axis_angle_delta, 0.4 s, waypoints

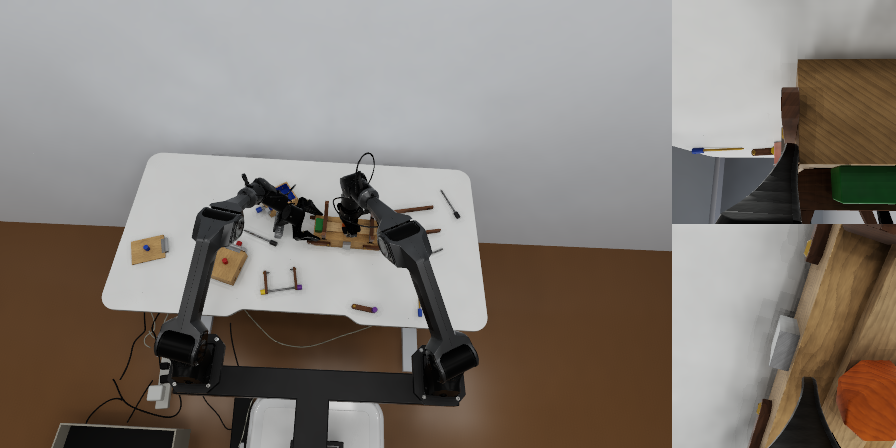R 438 -65 82, 1 1 -100, -97 -23 -1, 59. L 441 35 60, -3 -77 -64, 100 -4 0, 84. Camera -146 -27 1200, 47 0 -89, 5 -100 2

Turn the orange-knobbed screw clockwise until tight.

right position: 0.0 -0.1 0.0; rotation: -0.01 -0.04 1.00 33.5; gripper: 6.0
left position: 0.0 0.0 0.0; rotation: -0.57 0.71 0.41 0.1; gripper: 7.6
